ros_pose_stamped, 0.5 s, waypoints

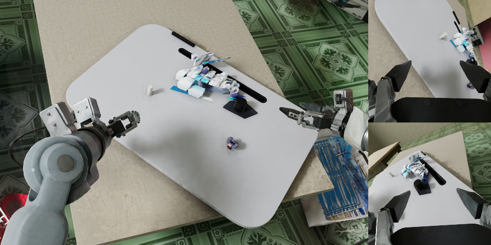R 563 -264 111, 72 51 -46, 40 -86 -32, 88. L 520 158 109, 69 -39 -61, 9 -79 61, 88. Camera -2 208 873, 55 -20 -81, -12 -98 16
right_pose: {position: {x: 0.5626, y: -0.2637, z: 0.1109}, orientation: {x: -0.849, y: -0.105, z: -0.457, w: 0.244}}
right_gripper: {position: 0.0885}
left_pose: {position: {x: 0.5200, y: 0.1578, z: 0.1086}, orientation: {x: 0.882, y: 0.159, z: 0.342, w: 0.282}}
left_gripper: {position: 0.0882}

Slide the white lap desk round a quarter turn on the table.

right_pose: {position: {x: 0.6248, y: -0.2942, z: 0.0890}, orientation: {x: -0.892, y: -0.143, z: -0.288, w: 0.318}}
right_gripper: {position: 0.0829}
left_pose: {position: {x: 0.5150, y: 0.1373, z: 0.0969}, orientation: {x: 0.894, y: 0.242, z: 0.226, w: 0.302}}
left_gripper: {position: 0.0829}
